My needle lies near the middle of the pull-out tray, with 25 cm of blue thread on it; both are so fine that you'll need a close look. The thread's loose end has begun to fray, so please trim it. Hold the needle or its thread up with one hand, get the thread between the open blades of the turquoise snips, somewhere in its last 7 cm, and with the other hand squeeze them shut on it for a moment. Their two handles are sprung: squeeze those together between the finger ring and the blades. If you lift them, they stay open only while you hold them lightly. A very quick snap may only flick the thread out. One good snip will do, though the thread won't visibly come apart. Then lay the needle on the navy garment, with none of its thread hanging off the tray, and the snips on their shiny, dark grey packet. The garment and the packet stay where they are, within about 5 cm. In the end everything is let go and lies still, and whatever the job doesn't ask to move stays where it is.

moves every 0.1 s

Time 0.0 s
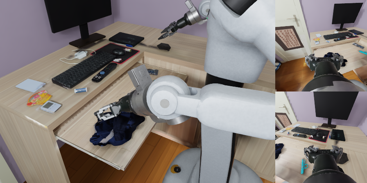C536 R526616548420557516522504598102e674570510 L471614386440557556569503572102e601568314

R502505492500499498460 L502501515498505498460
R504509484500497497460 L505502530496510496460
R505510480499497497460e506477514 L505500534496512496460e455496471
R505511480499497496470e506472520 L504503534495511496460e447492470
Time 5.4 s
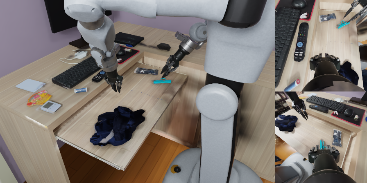C536 R530657506442582496494501600042e651561541 L472658469511595529592501462018e469525381

R496505497e492503504 L501506503500503500500e501496514
R496505498e491501505 L502506503499503500500e501495515
R496505500 L500505503499503501500
R497505500 L500505503500503501500
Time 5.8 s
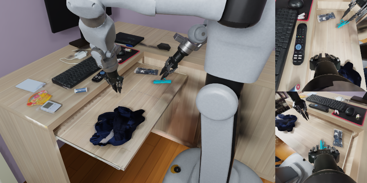C536 R529659506443582495494501600042e648562542 L473660471512595528591501458018e469524386

R496505498 L501507502500503500500
R496505498 L502507502500503500500
R497505498e492501504 L501506502500503500500
R498506498e491500506 L501507501499504500500e502501510
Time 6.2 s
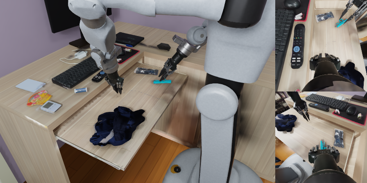C536 R527661505442582495494501600042e647563542 L474663472514595528588501453018e470526388

R498506500 L500508501499504500500e502501510
R498506500 L500507501500503501500
R497503499 L499506500
R498500498 L501506499
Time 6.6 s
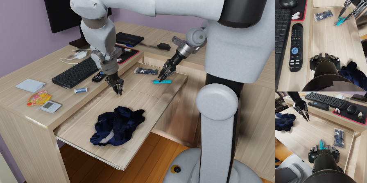C536 R527663506443582496494501600042e645564543 L474665473514595527587501450018e470526391

R499499498e494497505 L501505500
R499500497e493496506 L501505500
L501505500
L500505500
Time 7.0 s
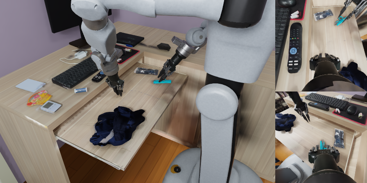C536 R527663506442582496494501600042e644563544 L474666473514595527587502450018e470527391

L500505500
L501506499
R500500500 L500500500
R500500500 L500500500
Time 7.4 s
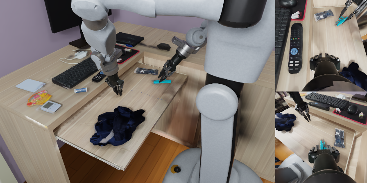C536 R527663505443582495493501600042e644563544 L474666474514595528587502450018e470527392

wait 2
L500502499
L500502499
L500502500
L500502500
L500502499
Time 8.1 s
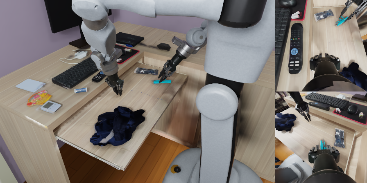C536 R527663505442582495493501600042e644563544 L474666474514595527587502450018e470528392

L501502499
L501502499
L501502499
L501502499
L501502499
L501502499
L501502499
R500502500 L501502499
R499504499 L501502499
R499505499500499500500 L501502499
R498505498 L501502499
R498505499 L501502499
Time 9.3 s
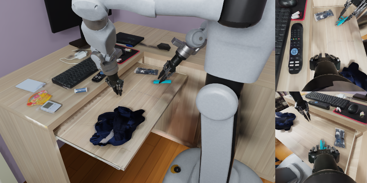C536 R527665506443582495493501600042e643563544 L474666474514595527587502450018e470528392

R498505498e494500503 L501502499
R498504498e493499504 L501502499
R499504500 L501502499
R499504501 L501502499
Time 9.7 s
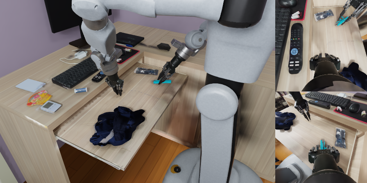C536 R526666505442582495493501600042e642564545 L474666474514595527587502450018e470528392

R499504500 L501502499
R499505498 L501502499
R500500500 L501502499
R500500500500500500500 L501502499
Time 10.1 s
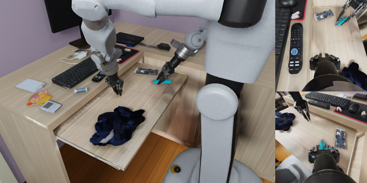C536 R525666506442581495493501600042e641564544 L474666474514595527587502450018e470528392

L501502499
L501502499
R501500499 L501502499
R501499499 L501502499
L501502499
L501502499
L501502499
L501502499
L501502499
L501502499
L501502499
L501502499
R500500500500500500486 L501503499500500500483
R500500500500500500486 L501504499500500500483
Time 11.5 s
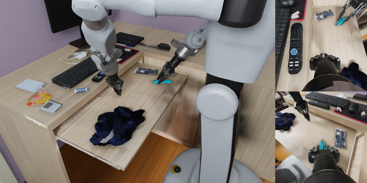C536 R525666506442581495493501600034e641564545 L474666474514595527587502450005e470528392

R500500500500500500490 L500503499500500500491
L499502499
L500502499
L500502499
L500502499
L500502499
L500502499
L500502499
L500502499
L500502499
L500502499
L500502499
L500502499
L500502499
R500496500 L501488499
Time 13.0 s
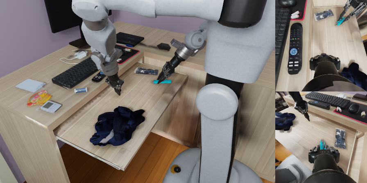C536 R525666506442581495493501600029e642564545 L474666474514595527587501450001e470527391

R500493500 L502475499
R499491500 L505464502503499499500
R498491500 L509462504504498498500
R498491500 L510466502503498498500
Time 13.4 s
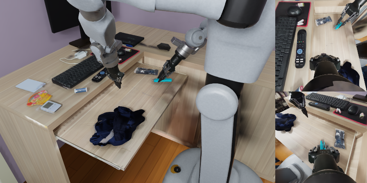C536 R526663505442581495493501600029e642562545 L475653474514594530588502452001e469519385

R498490500 L511465505503499498500
R498490500500499500500 L512464504504499498500
R497490500e496491506 L512466504504499498500e500486480
R497489500e495490507 L512467503503498498500
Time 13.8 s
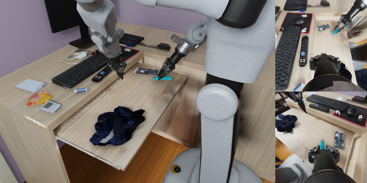C536 R526660505443582495492501600029e642560546 L479640474516593534589502455001e470513378

R498489499500498501500 L513464504503498498500
R498490499 L511465504504499498500
R498491500 L511465503504499498500
R498491499 L511464502503498498500
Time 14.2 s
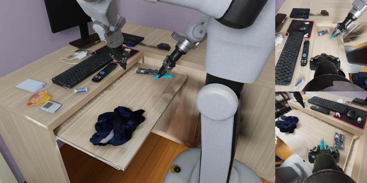C536 R526656505442581493491501600029e642557548 L483627475517591539591501458001e471507371

R497491499 L511465504503499499500e506478489
R497491499501499500500 L509465504504499499500e507477490
R498492500 L507468502503499499500
R497492500e496492505 L505473501503499499500
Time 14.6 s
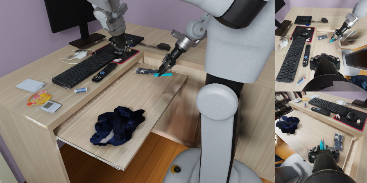C536 R525654504443582493490501599029e641556548 L486613476518589543591501460001e473499367

R498493500e495492505 L505477501
R497493499 L504480501502499499500e507483496
R498495499500499500500 L503483502e507481499
R499496500 L501488499
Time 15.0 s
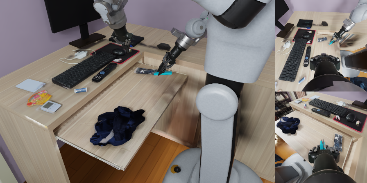C536 R525652504443582493489501599029e640554549 L487606477518588545592501461001e476494365

R499497500 L501493500
R498497499 L501494500501500499500
R498497499 L501493500e506486502
R498496500 L501491501e507482504
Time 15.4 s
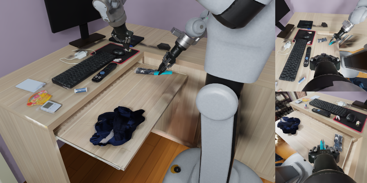C536 R525651504443582493489501599029e640554550 L487604477519587546592501461001e477491365

R498496500e496493504 L501492500501500500500
R498496501e496493504 L501493500
R498497500 L501494500
R498498500 L501496500e504491502
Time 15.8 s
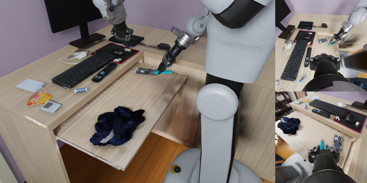C536 R525650504443582493489501599029e639552550 L487601477519587546592501461001e478488365

L501497500e504492503
hold
hold
hold
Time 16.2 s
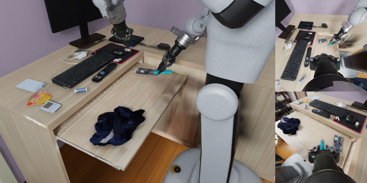C536 R524650504443582493489501599029e639552550 L487601477518587546592501461001e479487365

hold
hold
hold
hold
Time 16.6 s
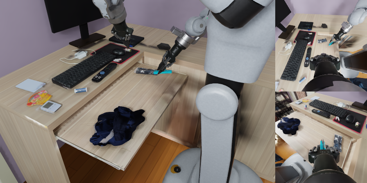C536 R524650504443582493489501599029e639552551 L487601477519587546592501461001e479487365

hold
hold
hold
hold
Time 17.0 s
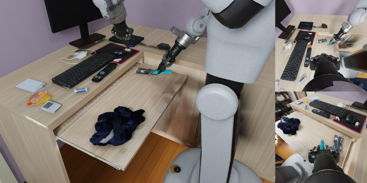C536 R524650504443582493489501599029e639552551 L487601477519587546592501461001e479487365

hold
hold
hold
hold
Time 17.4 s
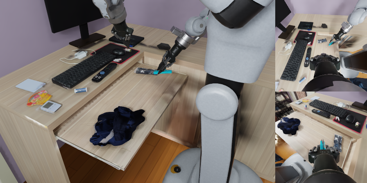C536 R524650504443582493489501599029e639552551 L487601477519587546592501461001e479487365

hold
hold
hold
hold
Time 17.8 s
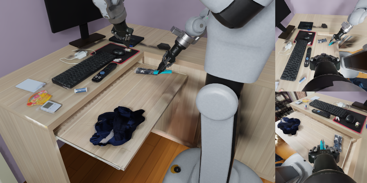C536 R524650504443582493489501599029e639552551 L487601477519587546592501461001e479487365

hold
hold
hold
hold
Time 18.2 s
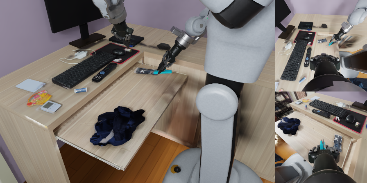C536 R524650504443582493489501599029e639552551 L487601477519587546592501461001e479487365

hold
hold
hold
hold
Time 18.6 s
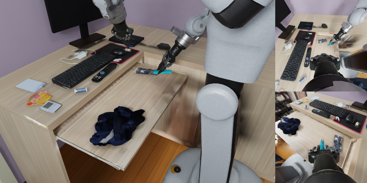C536 R524650504443582493489501599029e639552551 L487601477519587546592501461001e479487365

hold
hold
hold
hold
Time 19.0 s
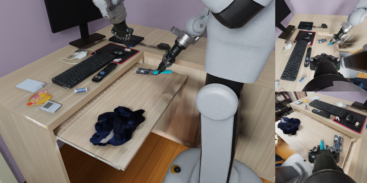C536 R524650504443582493489501599029e639553550 L487601477519587546592501461001e479487365

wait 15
R498500488499499500500
R496500476
R498500480
R499500481
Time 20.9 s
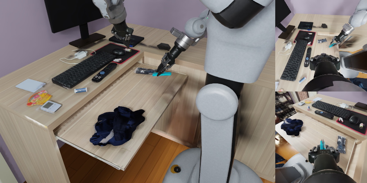C536 R523649498442581492488501599029e637557550 L487601477519587546592501461001e479487365

R498501483
R498501479
R500501488e490502502
R499501491e489500504
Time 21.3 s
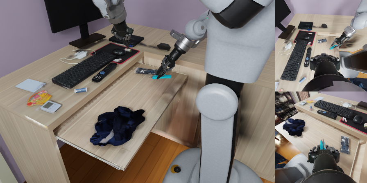C536 R522650491443582492488502599029e633560549 L487601477519587546592501461001e479487365

R495499494
R495499492
R496500493
R497500494
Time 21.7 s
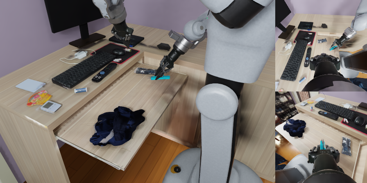C536 R520649489443581492488502599029e630562550 L487601477519587546592501461001e479487365

R497500494e490499503
R497501494e488498504
R497500497
hold
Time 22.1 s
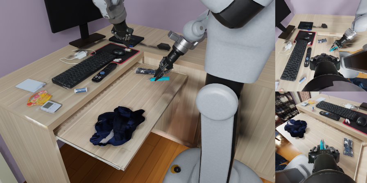C536 R519649486443582491488502599029e627563550 L487601477519587546592501461001e479487365

hold
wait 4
R497497503
R495494505501500500500
R493495504
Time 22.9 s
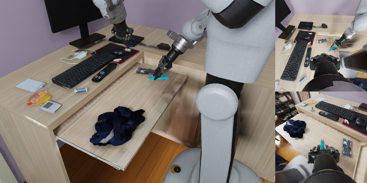C536 R518648488443582492488501599029e626562551 L487601477519587546592501461001e479487365

R493497501
R495499499e492496504
R498499500e494495504
hold
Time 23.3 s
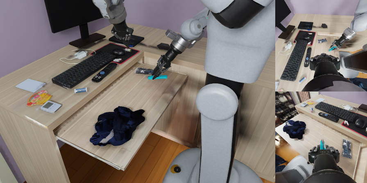C536 R516648488443582493488501599029e624562551 L487601477519587546592501461001e479487365

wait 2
R498500499
R496500499
R494500499
R493500500
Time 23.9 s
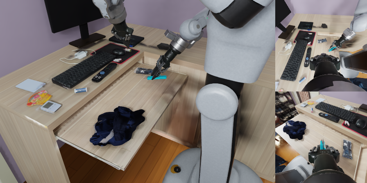C536 R515648487443582492488501599029e622562551 L487601477519587546592501461001e479487365

R491499499e487495504
R491499500e485494505
R494499500
R495500500
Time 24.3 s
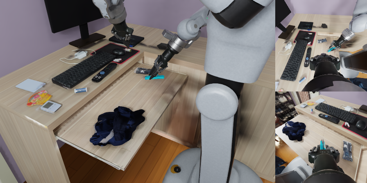C536 R512648487443582493488501599029e618561552 L487601477519587546592501461001e479487365

R494501499
R495500500e493496503
R498500501e495495503
hold
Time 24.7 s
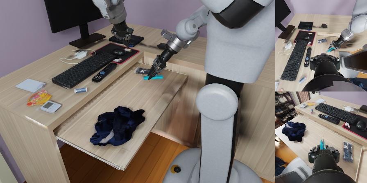C536 R511648487443582492488501599029e616561553 L487601477519587546592501461001e479487365

hold
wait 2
R499500500495500500500
R500500500490500499500
R500500506487501499500
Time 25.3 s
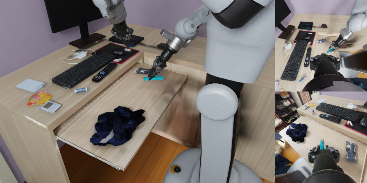C536 R511648485444581483487512598029e618559554 L487601477519587546592501461001e479487365

R499500506484501499500
R499501508484501498500
R499501509484501498500
R499501508491501499500
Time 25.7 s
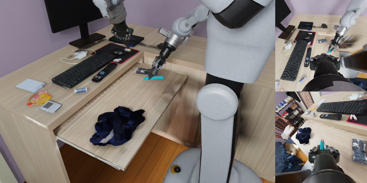C536 R511648485446576464488535593029e623554555 L487601477519587546592501461001e479487365

R499502508e499495502
Re497497502
hold
hold
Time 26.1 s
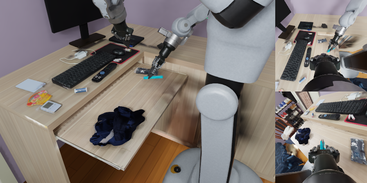C536 R511648487446576464488535593029e623553555 L487601477519587546592501461001e479487365

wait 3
R499500500
R497500500
R497500500
R498500499
hold
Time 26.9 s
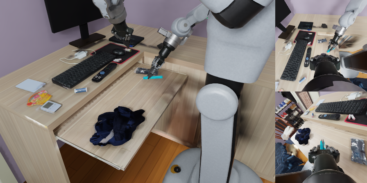C536 R510648486446576464489536593029e622553555 L487601477519587546592501461001e479487365

hold
R499500500501500500495
R499500500501500500495
R500499499500500500495
R500499499500500500495
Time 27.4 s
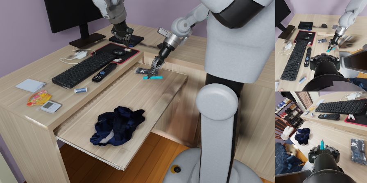C536 R510648486446576465489535593025e622553555 L487601477519587546592501461001e479487365

R500499500500500500495
R500500500500500500495
R500500500500500500495
R500500500500500500495
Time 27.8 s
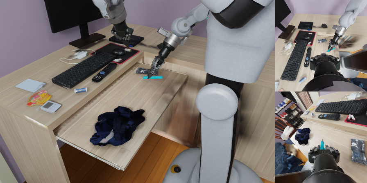C536 R510648486446576465489535593024e622553555 L487601477519587546592501461001e479487365

R500500500500500500509
hold
hold
hold
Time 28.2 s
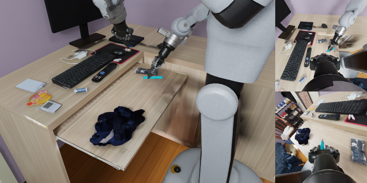C536 R510648486446576465489535593024e622553555 L487601477519587546592501461001e479487365

hold
hold
hold
hold
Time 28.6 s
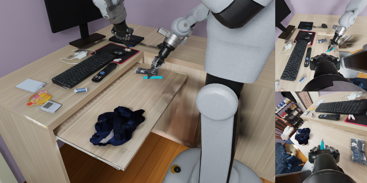C536 R510648486446576465489535593024e622553555 L487601477519587546592501461001e479487365

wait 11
R500500500500500500504 L500500500500499500504
hold
hold
hold
hold
hold
hold
R506508501
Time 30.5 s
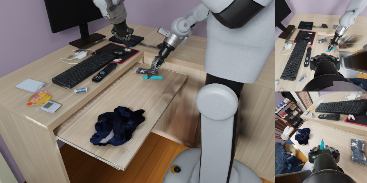C536 R510648486445576465488535593024e622553555 L487601477518587546592501462001e479486365

R512515502
R518521503
R518522503 Le503492505
R513514511502502499500 L498514495499494501500e501498503
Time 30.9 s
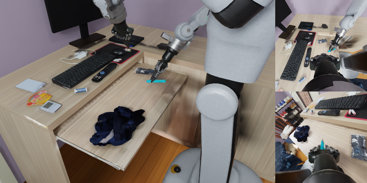C536 R515655487445576465489535593024e624554554 L487601477517586547593502464001e479486366

R508506519504504499500 L495530489498488501500
R503500517503503500500 L501528487497490499500
R501499515503503500500 L501526487497490499500
R499499520505504500500 L497528486498487500500
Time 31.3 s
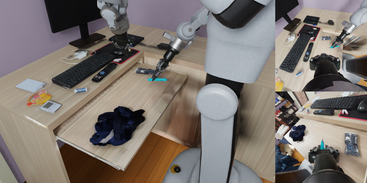C536 R517656495444578472493529595024e627552554 L484612473508588547598502480001e477490365

R499499516504503501500 L501525485498490499500e498504503
R498498516503502501500 L501524484497490499500e498503504
R497499520504503500500 L497527483497487501500
R497499518504503500500 L500524484498490500500
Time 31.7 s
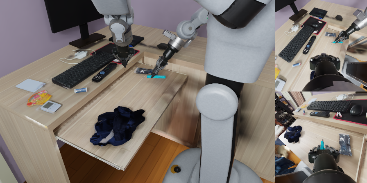C536 R516655501443579478496525597024e628551555 L483622466499589545600502497001e476494365

R497500517504503500500 L502522482498490499500
R496500521505504500500 L497525480498486499500
R496499517504503500500 L500522482498489498500
R497500518503503500500 L500520481498489499500
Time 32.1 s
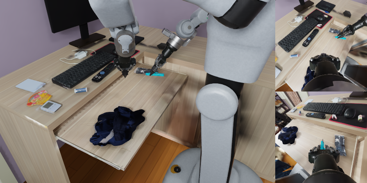C536 R514655507442580484500519598024e628550555 L482630459493590542599502514001e474499363

R496501522504504500500 L496522477498486500500
R496501519504504500500 L501520479497490498500
R495500517504503499500 L500519479497490498500
R494501520505503499500 L495521475498486500500
